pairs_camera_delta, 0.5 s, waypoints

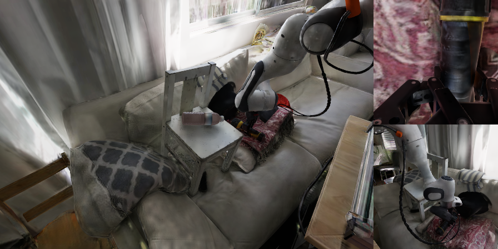R 361 36 1084, 5 76 65, -69 50 -53, 41. Camera 892, -4 -74 -67

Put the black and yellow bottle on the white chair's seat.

position x=-3 y=-76 z=-74 rotation rx=+0.9 ry=-0.3 rz=+0.5 grip=-39
